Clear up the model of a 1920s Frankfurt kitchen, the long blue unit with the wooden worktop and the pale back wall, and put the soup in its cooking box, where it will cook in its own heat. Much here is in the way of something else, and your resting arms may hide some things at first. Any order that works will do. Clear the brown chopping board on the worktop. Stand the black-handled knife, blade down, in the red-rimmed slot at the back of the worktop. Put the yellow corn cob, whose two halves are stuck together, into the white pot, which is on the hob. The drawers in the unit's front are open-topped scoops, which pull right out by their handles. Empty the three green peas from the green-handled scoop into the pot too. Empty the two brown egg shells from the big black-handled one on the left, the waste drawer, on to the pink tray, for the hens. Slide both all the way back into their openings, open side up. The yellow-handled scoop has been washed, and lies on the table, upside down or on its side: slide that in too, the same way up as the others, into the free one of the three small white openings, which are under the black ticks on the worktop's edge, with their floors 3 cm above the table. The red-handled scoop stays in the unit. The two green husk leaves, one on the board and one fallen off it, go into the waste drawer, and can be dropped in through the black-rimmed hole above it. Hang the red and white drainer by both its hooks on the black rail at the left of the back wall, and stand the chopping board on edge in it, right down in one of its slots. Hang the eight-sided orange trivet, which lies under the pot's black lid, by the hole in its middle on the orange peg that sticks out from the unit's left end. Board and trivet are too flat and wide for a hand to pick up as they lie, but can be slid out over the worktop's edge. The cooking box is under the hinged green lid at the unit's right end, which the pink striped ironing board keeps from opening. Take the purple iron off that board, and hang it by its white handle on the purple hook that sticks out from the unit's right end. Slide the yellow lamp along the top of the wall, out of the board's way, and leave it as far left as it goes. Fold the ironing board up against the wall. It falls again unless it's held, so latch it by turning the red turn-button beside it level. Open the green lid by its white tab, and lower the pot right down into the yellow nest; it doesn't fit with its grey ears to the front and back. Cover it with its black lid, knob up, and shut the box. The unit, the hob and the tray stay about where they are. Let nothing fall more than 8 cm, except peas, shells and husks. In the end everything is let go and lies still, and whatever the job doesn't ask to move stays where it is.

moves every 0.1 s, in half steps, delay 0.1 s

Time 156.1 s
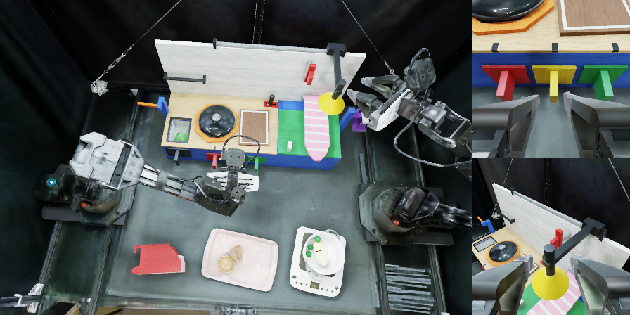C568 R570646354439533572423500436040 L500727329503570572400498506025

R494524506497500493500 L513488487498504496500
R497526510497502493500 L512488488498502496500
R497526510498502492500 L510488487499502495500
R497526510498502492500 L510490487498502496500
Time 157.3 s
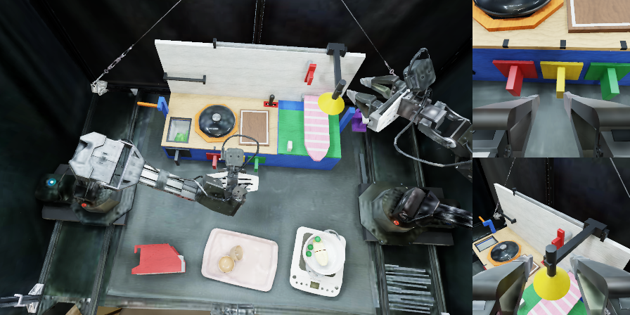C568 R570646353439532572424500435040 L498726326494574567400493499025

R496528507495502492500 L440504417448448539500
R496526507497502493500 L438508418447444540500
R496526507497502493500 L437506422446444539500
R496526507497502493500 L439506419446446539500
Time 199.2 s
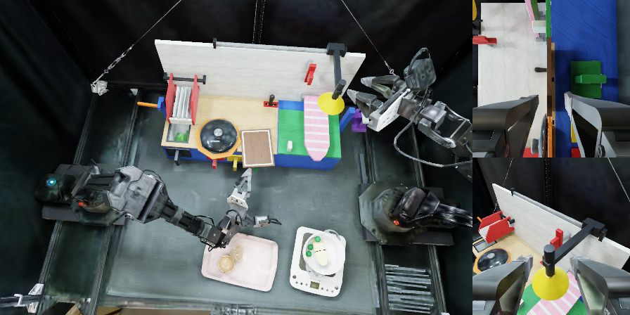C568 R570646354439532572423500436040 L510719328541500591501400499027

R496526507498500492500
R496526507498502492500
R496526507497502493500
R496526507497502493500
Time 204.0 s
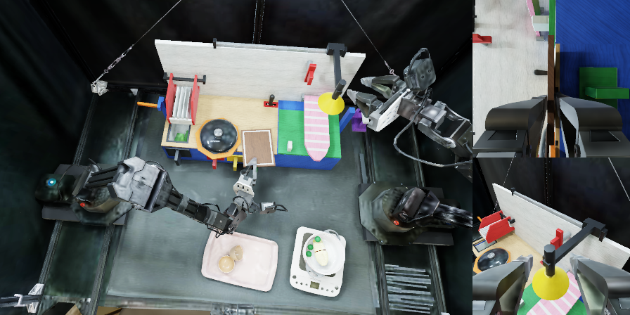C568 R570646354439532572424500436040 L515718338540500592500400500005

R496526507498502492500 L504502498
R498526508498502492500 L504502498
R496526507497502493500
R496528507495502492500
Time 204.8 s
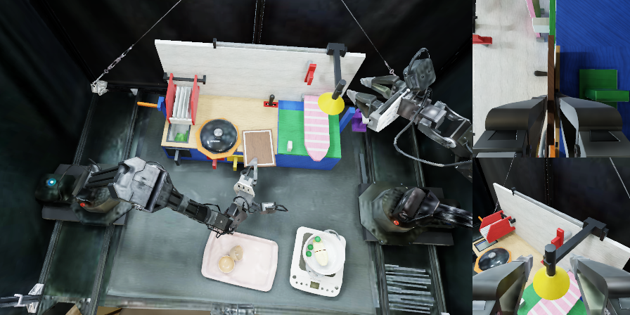C568 R570646353439533572424499435040 L515718338540500592500400500005

R496526507498502492500
R496526507498502492500
R494528506495500492500
R492528505495500492500
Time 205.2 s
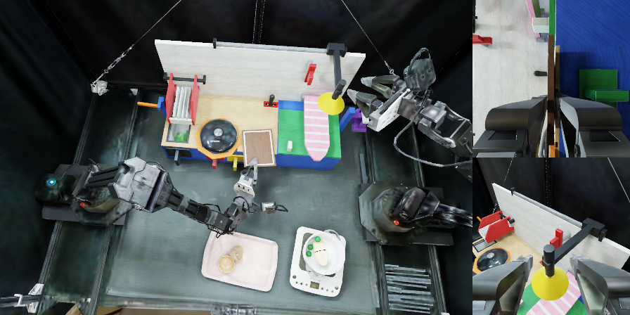C568 R570646354439532572423500436040 L515718338540500592500400500005

R494526506497502493500
R496526507497502493500
R496528507495500492500
R494528506496500491500
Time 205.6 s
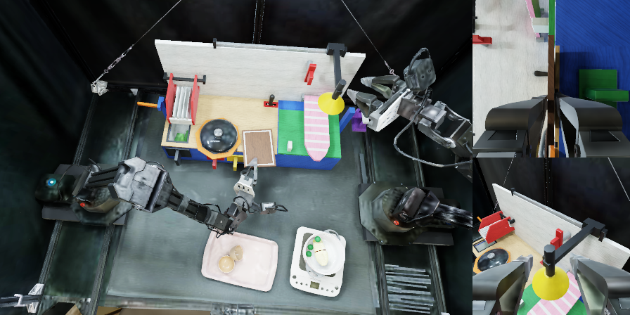C568 R570646354439532572424500435040 L515718338540500592500400500005

R495526509497502493500
R497524510497502493500
R496526507497502493500
R497526510498502492500
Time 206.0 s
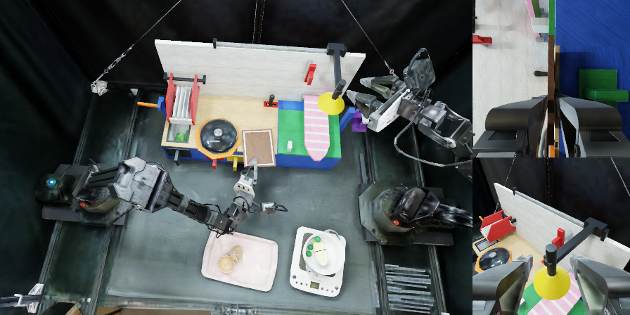C568 R570646353439533572424500435040 L515718338540500592500400500005

R496526507498502492500 L504490479
R496526507497502493500 L509478459
R496526507497502493500 L513462433499500497495
R494526506495500492500 L517450414
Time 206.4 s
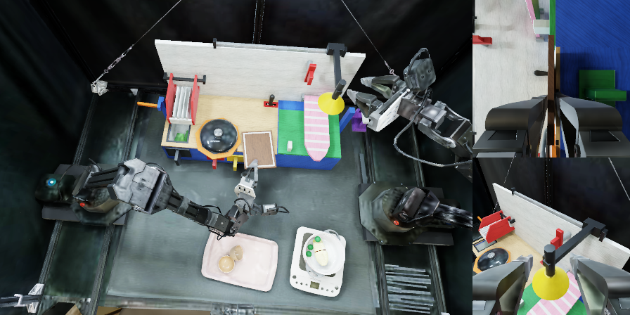C568 R570646354439532572423500436040 L516717335539501592501400501005

R494528506495500492500 L492412420489486479495
R496526507497502493500 L468380436477470465495
R497526510498502492500 L436356459463456454495
R496526507498502492500 L415352470451450449495
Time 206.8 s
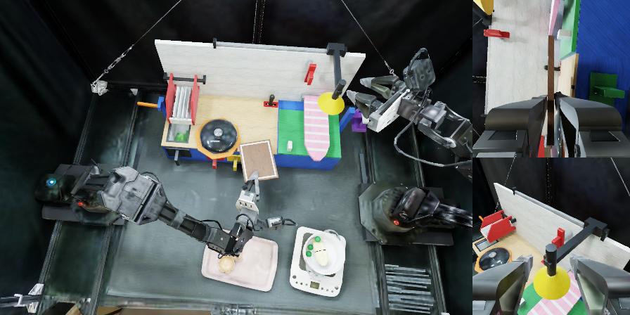C568 R570646353439533572424500435040 L513706322529505596489401509005

R496526507497502493500 L404364496448448447495
R496524507497502493500 L403376513446448446495
R494526506495500492500 L402392538447448444495
R494526506495500492500 L400400556450448444495
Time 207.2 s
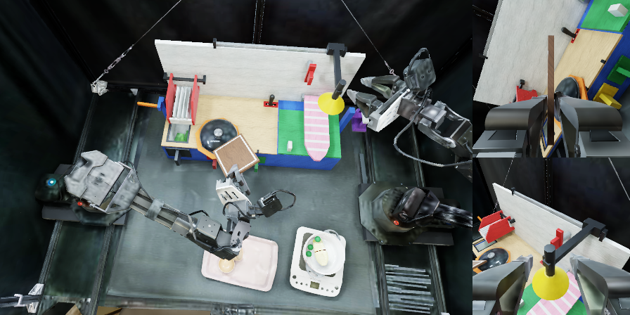C568 R570646354439532572424500436040 L500688318506527596460413528005

R496526507497502493500 L395410560450446444495
R497524510497502493500 L392414554452446445495
R495524509497502493500 L391428560451448447495
R498524508497502493500 L392438570451450447495
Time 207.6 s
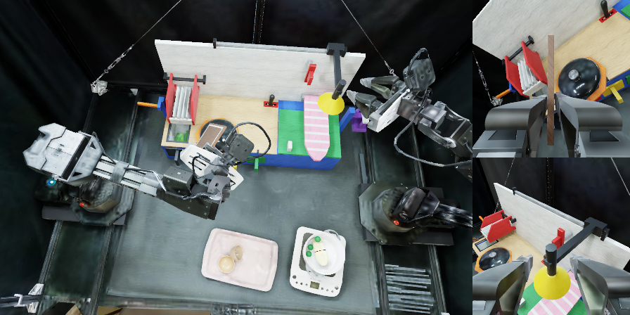C568 R570646353439533572424500435040 L481673326490561579421447531005

R497524510498502492500 L397458596454456449495
R498524508498502492500 L404474612456460450495
R497524510498502492500 L421486618467468454495
R497526510498502492500 L434492617476474459495
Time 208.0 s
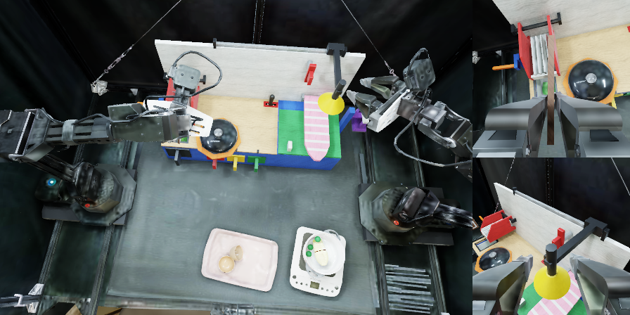C568 R570646353439533572424500435040 L465665342495583555403484516005

R495524509497502493500 L462504605487486476495
R495526509497502493500 L482510599494492487495
R496524507497502493500 L499516591
R496526507497502493500 L506518586
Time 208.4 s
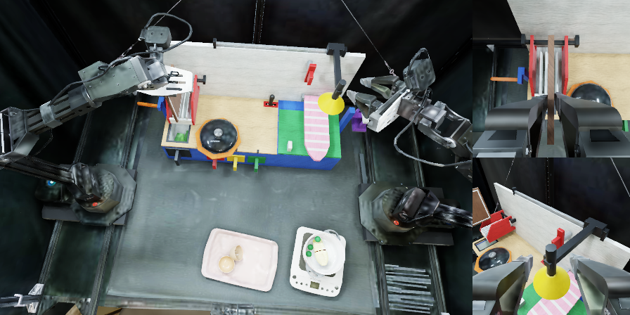C568 R570646353439533572424500435040 L459664360504588547400501506005

R496526507497502493500 L509512573
R496526507495502492500 L508506556
R496526507497502493500 L505502534
R496524507497502493500 L505500519
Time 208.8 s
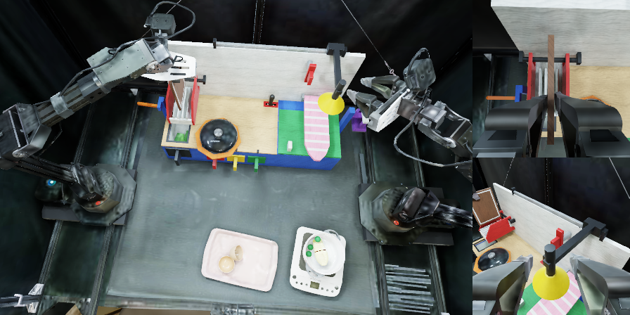C568 R570646354439533572424500436040 L460667371503589546400501506005

R494526506497500493500 L503498511
R494526506497500493500 L504498509
R494526506497500493500 L501498510
R496528507498502492500 L501500510
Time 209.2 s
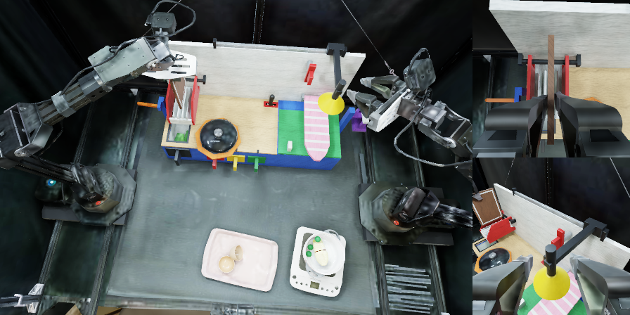C568 R570646353439532572424499435040 L460667372504589546400501506005

R498526508498502492500 L501498510
R496528507496502491500 L502498508
R494528506495502492500 L501498510
R496526507497502493500 L501498510
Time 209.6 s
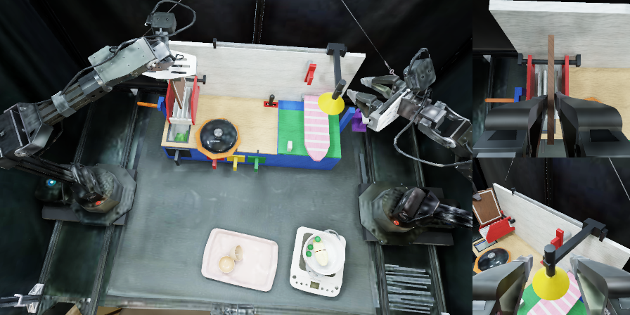C568 R570646354439532572423500436040 L460667372504589546400501506005

R494526506497500493500 L502500508
R494526506497500493500 L502500508
R494526506497500493500 L501500510
R496526507498502492500 L501498510
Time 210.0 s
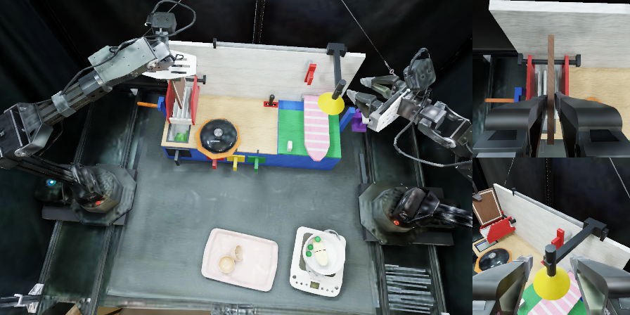C568 R570646353439532572424499435040 L460667372504589546400501506005

R498528508498502492500 L502500508
R498528508496502491500 L502498508
R494526506495500492500 L501500510
R494526506497500493500 L501500510
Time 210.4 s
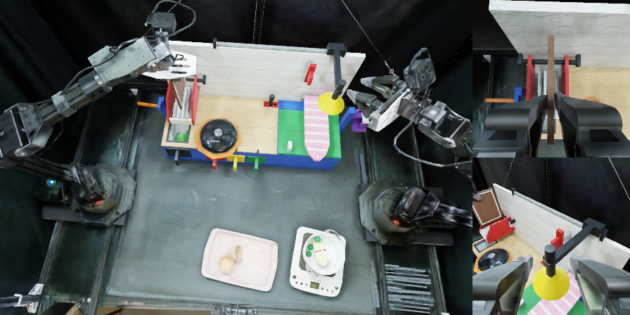C568 R570646353439533572424500435040 L460667372504589546400501506005

R496526507498502492500 L501498510
R497526510498502492500 L501500510
R496526507498502492500 L502500508
R496528507495502492500 L502500508
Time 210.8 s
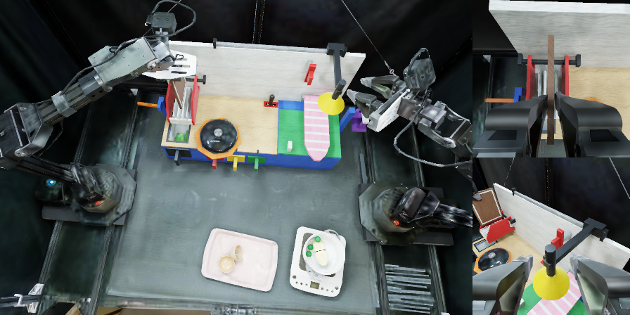C568 R570646354439532572424500435040 L460667372504589546400501506005

R496526507495502492500 L501498510
R496526507497502493500 L502498508
R496524507497500493500 L502500508
R494524506497500493500 L502500508
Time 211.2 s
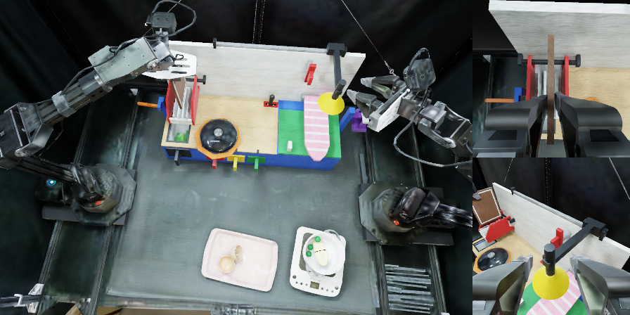C568 R570646354439533572424500436040 L460667372504589546400501506005

R496526507497502493500 L502498508
R497526510498502492500 L502500508
R496526507498502492500 L502498508
R496526507497502493500 L502500508
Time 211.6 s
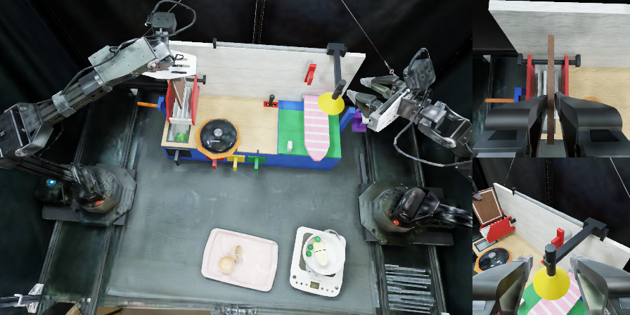C568 R570646354439533572424500435040 L460667372504589546400501506005

R496526507497502493500 L499498509
R494526506497500493500 L502500508
R494528506495500492500 L502498508
R494528506495502492500 L502500508
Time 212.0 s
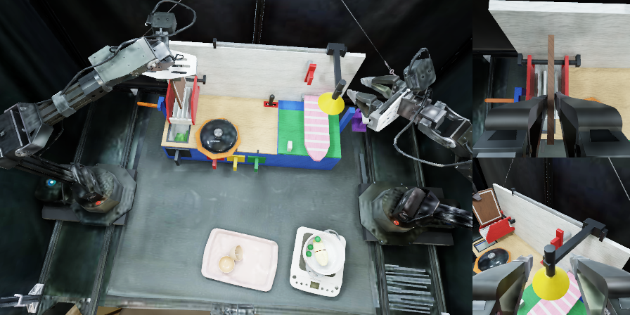C568 R570646354439532572424500435040 L460667372504589546400501506005

R496526507498502492500 L501500510
R496526507497502493500 L499498509
R494526506497500493500 L499498509
R494526506497500493500 L502498508
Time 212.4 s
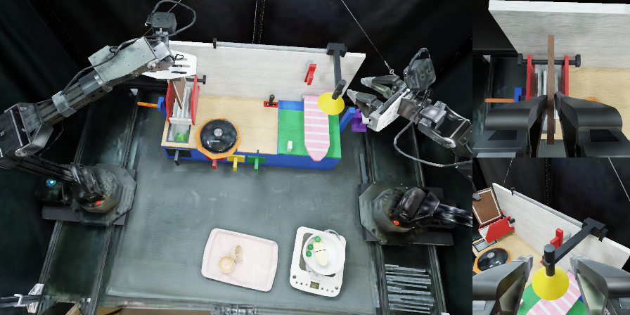C568 R570646354439533572423500436040 L460667372504589546400501506005

R496526507497502493500 L502498508
R496528507496502491500 L499498509
R496528507496502491500 L502498508
R494526506495500492500 L502500508
